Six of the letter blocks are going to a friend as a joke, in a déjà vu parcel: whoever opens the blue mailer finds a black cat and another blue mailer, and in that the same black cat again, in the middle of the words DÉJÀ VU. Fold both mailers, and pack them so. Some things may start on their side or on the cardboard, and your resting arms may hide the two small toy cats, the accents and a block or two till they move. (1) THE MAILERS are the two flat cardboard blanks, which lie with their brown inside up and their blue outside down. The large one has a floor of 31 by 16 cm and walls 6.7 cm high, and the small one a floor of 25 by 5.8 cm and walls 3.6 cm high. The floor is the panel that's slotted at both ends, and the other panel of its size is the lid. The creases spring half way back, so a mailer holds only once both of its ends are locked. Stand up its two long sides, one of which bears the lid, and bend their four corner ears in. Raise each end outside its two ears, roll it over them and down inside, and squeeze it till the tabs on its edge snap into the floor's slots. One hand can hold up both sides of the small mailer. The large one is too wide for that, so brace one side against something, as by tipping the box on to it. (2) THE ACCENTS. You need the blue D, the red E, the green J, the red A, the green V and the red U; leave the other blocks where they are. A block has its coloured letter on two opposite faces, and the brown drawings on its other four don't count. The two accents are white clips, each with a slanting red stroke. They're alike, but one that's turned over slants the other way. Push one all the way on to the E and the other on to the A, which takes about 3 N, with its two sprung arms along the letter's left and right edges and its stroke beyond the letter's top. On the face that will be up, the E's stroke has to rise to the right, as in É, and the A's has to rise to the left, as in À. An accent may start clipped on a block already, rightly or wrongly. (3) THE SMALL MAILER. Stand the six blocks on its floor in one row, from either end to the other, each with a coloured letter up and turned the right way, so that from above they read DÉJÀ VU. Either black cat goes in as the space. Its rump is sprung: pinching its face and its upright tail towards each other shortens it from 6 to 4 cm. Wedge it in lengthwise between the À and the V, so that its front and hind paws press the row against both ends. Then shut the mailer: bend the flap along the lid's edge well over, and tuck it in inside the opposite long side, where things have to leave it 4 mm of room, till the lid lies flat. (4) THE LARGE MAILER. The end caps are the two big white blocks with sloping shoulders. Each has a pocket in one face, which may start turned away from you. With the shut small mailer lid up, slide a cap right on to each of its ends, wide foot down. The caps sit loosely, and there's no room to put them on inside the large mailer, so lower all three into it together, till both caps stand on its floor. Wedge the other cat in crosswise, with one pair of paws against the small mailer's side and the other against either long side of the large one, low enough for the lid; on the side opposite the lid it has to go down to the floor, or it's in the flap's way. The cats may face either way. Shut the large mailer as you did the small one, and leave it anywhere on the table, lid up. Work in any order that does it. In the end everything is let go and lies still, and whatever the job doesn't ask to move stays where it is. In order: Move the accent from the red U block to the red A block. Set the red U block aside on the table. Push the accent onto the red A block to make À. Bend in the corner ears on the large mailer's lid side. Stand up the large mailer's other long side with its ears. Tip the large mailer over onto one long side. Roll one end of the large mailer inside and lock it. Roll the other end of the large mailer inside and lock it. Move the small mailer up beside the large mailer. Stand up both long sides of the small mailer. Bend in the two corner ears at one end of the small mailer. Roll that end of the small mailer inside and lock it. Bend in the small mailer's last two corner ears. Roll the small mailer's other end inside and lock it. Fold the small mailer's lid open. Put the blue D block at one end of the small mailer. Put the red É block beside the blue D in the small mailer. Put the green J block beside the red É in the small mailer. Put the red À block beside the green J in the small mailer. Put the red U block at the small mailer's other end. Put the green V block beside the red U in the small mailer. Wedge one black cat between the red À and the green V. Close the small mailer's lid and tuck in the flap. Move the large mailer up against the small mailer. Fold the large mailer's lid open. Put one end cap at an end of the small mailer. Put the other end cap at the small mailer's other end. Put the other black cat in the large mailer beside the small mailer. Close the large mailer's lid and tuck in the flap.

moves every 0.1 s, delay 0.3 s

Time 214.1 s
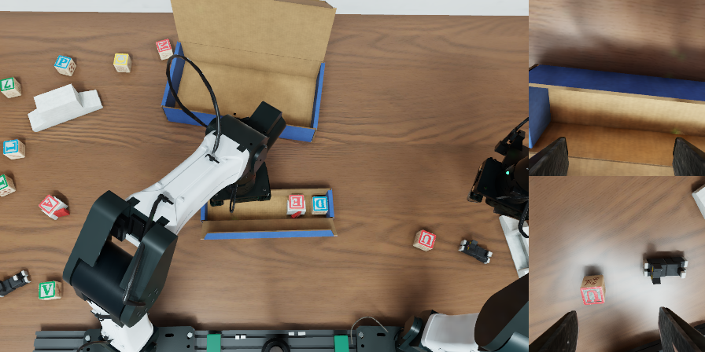C571 R603689300500600500590500456049 L487708309498600498599502513064

L424487508505500498500
L424487508505500498500
L424487510505500499500
L424488513505501499500
L423487514505500499500
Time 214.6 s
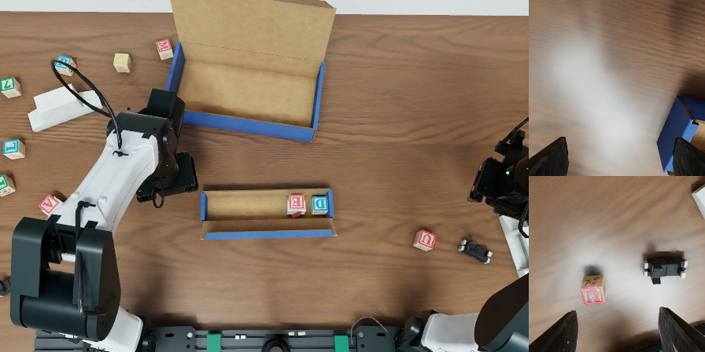C571 R603689300500600500590500456049 L454707312499600498597501524064

L421487516505500500500
L421489513504499500500
L420489511504499500500
L420489510503498500500
L419488510503497501500
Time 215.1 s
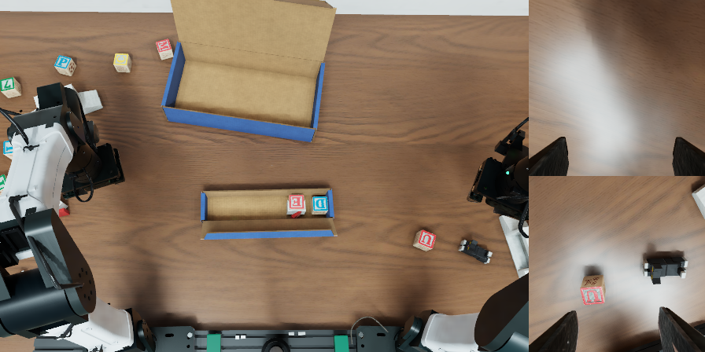C571 R603689300500600500590500456049 L424706315499600500595501532064

L419489510504497501500
L418489509504496502500
L426489507504496501500
L434489507503497501500
L460495503502498500500
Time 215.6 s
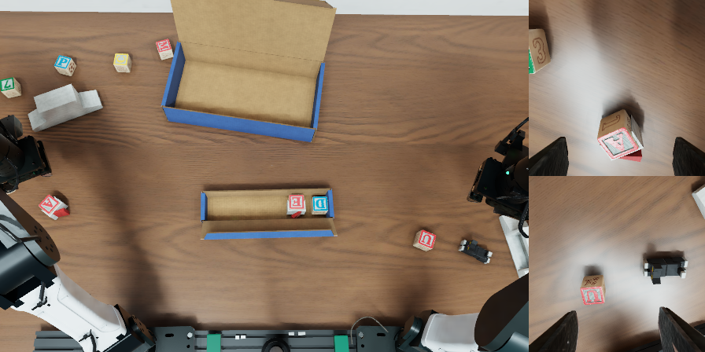C571 R603689300500600500590500456049 L386706318498600501591502542064

L480502501501500498500
L494504500
L495504503502501499500
L494499504503500500500
L495496503
